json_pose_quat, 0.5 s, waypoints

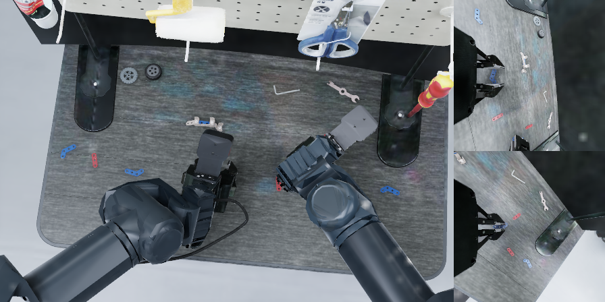R 546 -130 42, 24 -21 -95, -73 -68 -3, 9. L 524 58 39, 56 -11 -82, -18 -98 1, 35. Camera 258 17 1245, 24 2 -97, 9 -100 0
{"right": {"position": [0.546, -0.130, 0.042], "rotation": [0.051, 0.905, -0.394, 0.153], "gripper": 0.009}, "left": {"position": [0.524, 0.058, 0.039], "rotation": [0.031, 0.950, -0.085, 0.299], "gripper": 0.035}}

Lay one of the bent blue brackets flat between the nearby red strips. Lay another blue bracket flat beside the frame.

{"right": {"position": [0.547, -0.106, 0.040], "rotation": [0.023, 0.950, -0.228, 0.211], "gripper": 0.005}, "left": {"position": [0.541, 0.087, 0.039], "rotation": [0.067, 0.932, -0.206, 0.291], "gripper": 0.031}}
